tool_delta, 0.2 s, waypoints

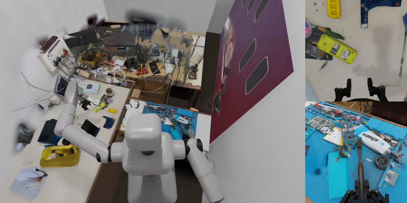R 243 1303 395, -27 57 77, 94 0 33, 12. L -553 1227 626, 0 100 0, -28 0 -96, 35. Camera 1330, -1 88 48, 100 1 0

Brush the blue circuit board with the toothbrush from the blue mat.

R533489499501502504488 L500500500500500500501
